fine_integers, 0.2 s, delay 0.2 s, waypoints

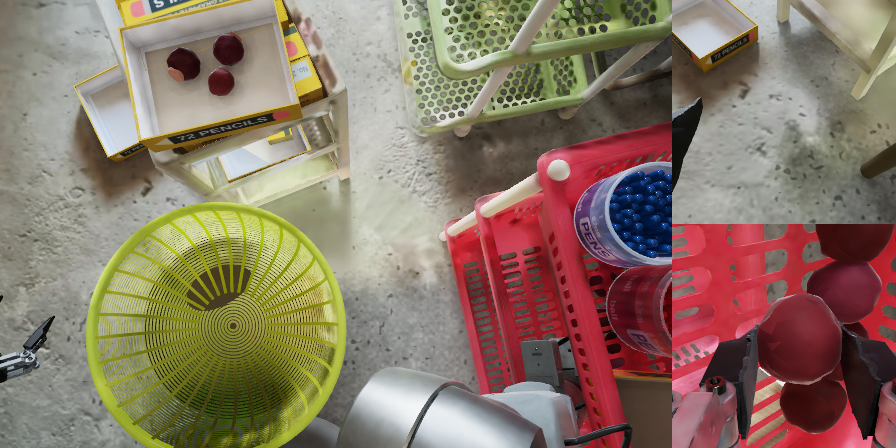R 298 -619 310, 6 -64 -77, 15 -75 64, 35. L 409 307 407, 76 -27 -59, -30 -95 5, 92. Camera 441 -205 1160, 14 3 -99, 1 -100 -3
29765,-61880,31015,24347,2073,57,3510,40924,30714,40668,26238,-3632,13236,9220

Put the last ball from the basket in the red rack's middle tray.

30159,-62018,30377,24303,2438,-62,3178,40925,30714,40668,26238,-3632,13236,9220
